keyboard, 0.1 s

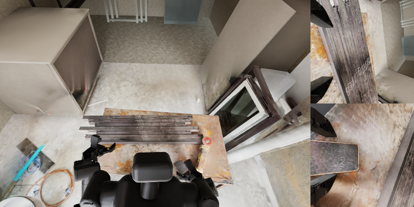R 232 1222 320, -31 82 49, 84 0 54, 88. L -316 1039 465, 28 59 75, 95 -3 -33, 108. Camera 1231, 1 79 62, 100 -2 0

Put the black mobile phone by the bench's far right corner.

R> x29
